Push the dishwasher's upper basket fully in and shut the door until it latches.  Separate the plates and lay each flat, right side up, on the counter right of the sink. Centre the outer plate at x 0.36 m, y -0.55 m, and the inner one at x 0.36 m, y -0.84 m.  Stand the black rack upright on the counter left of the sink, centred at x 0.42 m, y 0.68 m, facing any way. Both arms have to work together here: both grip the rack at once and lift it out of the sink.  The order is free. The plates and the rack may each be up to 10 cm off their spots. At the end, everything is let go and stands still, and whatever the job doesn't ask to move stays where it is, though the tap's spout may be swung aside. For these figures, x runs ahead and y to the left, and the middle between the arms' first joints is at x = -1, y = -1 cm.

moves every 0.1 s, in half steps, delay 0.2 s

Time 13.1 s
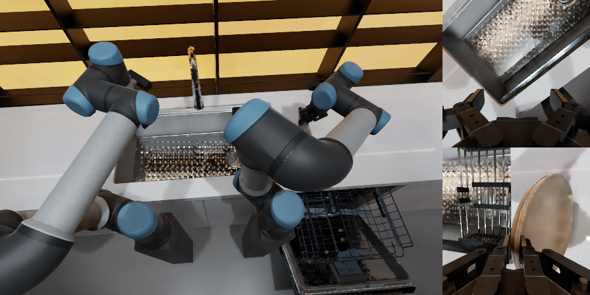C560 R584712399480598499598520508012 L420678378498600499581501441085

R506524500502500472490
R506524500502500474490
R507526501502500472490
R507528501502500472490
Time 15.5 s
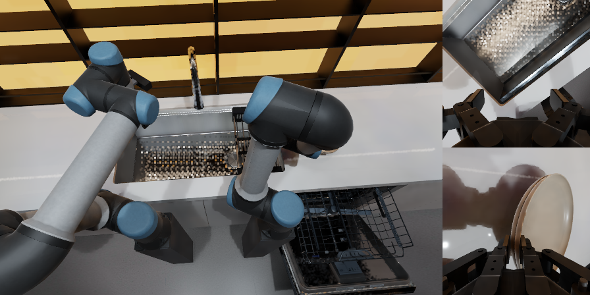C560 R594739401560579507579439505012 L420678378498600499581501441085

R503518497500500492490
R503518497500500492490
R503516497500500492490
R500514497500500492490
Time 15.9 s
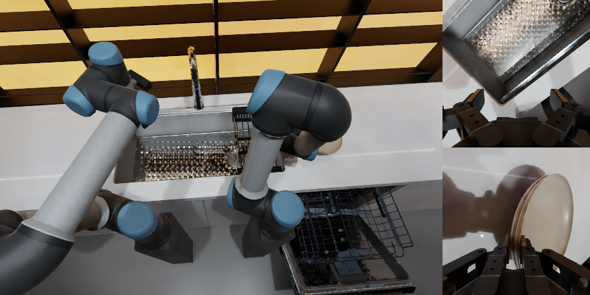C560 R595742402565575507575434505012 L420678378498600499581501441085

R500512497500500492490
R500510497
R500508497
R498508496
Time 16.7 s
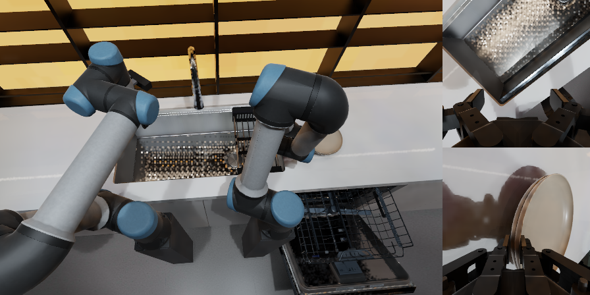C560 R596745402569572507572430504012 L420678378498600499581501441085

R500506497
R498508496
R498508496
R500508497500500497490
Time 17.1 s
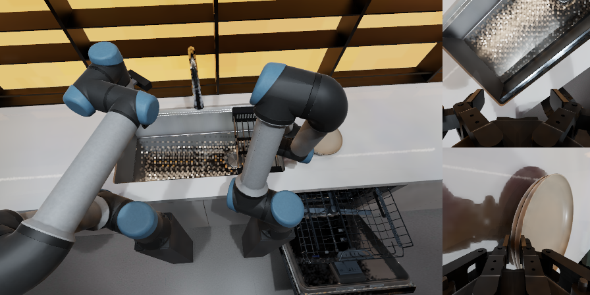C560 R596746402570571507571430504012 L420678378498600499581501441085

R500508497
R499508499
R499506499
R499506499
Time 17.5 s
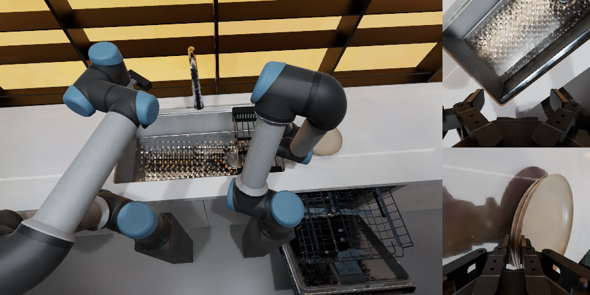C560 R596748401571570507570429504012 L420678378498600499581501441085

R500504497
R500504497
hold
hold
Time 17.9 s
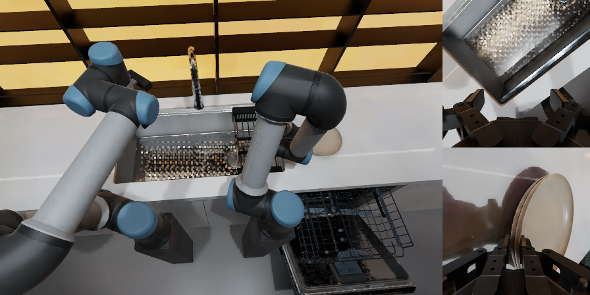C560 R596748402571570507570429504012 L420678378498600499581501441085

hold
hold
R499502499499500499514
R499500499499500499512
R499500499500500500512
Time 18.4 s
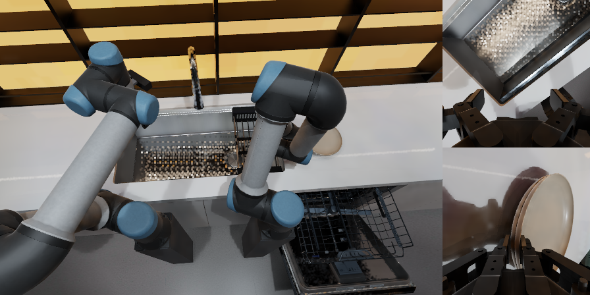C560 R596748401571570507570429504012 L420678378498600499581501441085

hold
hold
hold
hold
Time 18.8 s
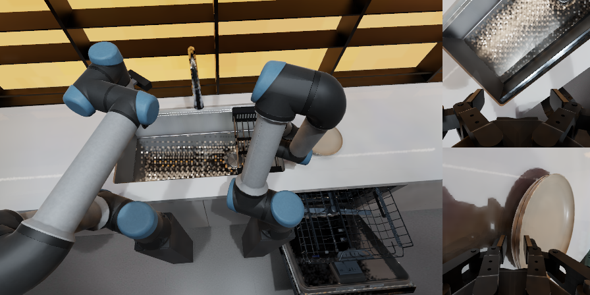C560 R596749401571570507570429504024 L420678378498600499581501441085

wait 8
R494492500496500513500
R486484500494500527500
R487480502494500538500
R494484503497500538500
R503488503497500538500
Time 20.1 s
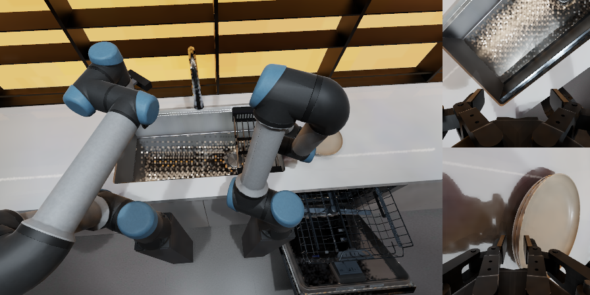C560 R594747401563578505577437507024 L420678378498600499581501441085

R504490501497500538500
R504492501499502524500
R503496503500502508500
R503498503
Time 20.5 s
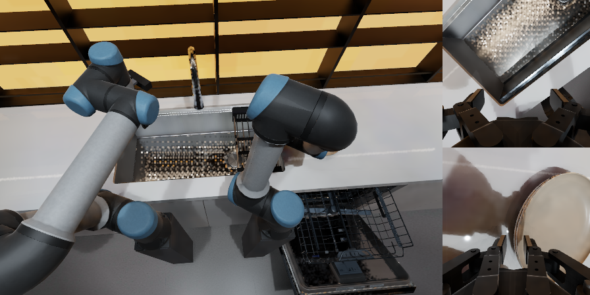C560 R593745401540592503591460508024 L420678378498600499581501441085

R503498503
R503500503
R503500503
hold
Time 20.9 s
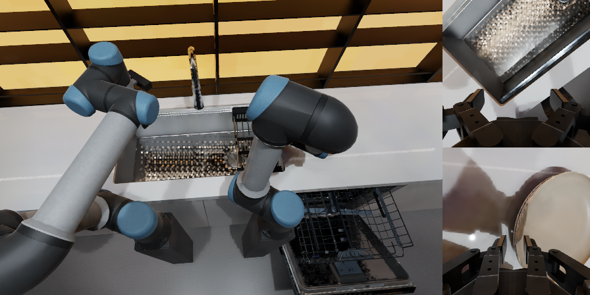C560 R593745401541591503591459507024 L420678378498600499581501441085

hold
hold
R501500499500500500476
R501500499500500500476
R500500500500500500478
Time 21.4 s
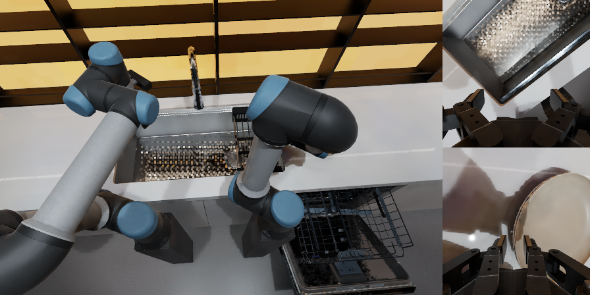C560 R594745401541591503591459507023 L420678378498600499581501441085

R500500500500500500492
hold
hold
hold
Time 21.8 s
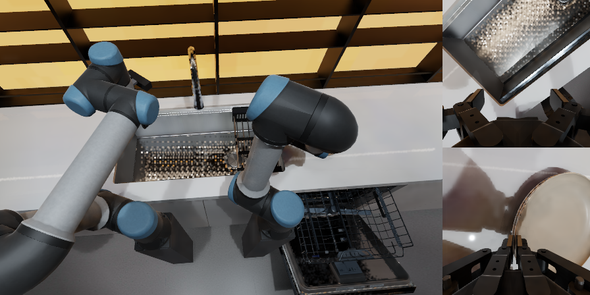C560 R594745401541591503591459507004 L420678378498600499581501441085

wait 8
R500488500500500497496
R500476500501500496496
R500478500
R501478501501500496496
R500474500
R499464501
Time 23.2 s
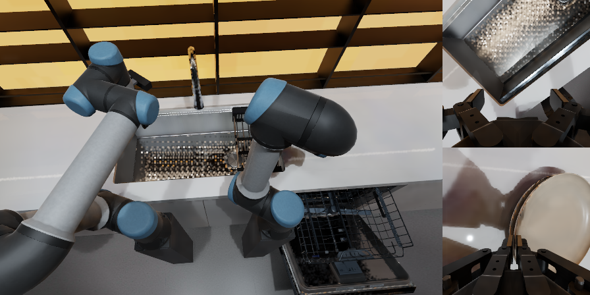C560 R594742401543590503590457507004 L420678378498600499581501441085

R500462503501500496496
R500468503
R501480501
R500490503
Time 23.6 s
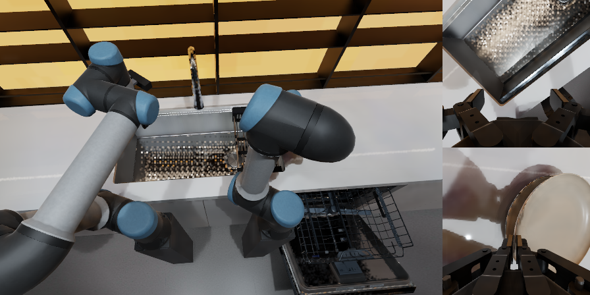C560 R594736401545589503589455507004 L420678378498600499581501441085

R500494503
R500496503
R501496501
R501496501
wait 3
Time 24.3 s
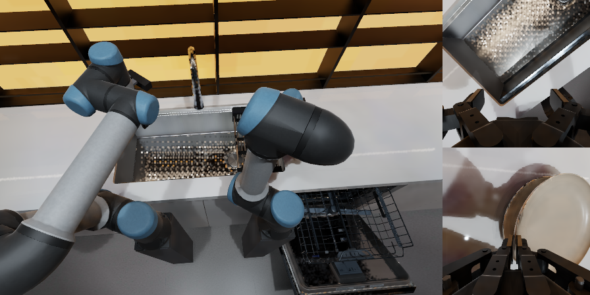C560 R594735401545589504589455507004 L420678378498600499581501441085

hold
R511500502
R524500503
R533500503
R534502502
R534504502
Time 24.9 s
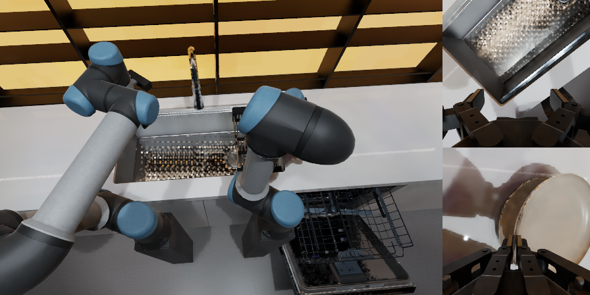C560 R597734402545589504589455507004 L420678378498600499581501441085

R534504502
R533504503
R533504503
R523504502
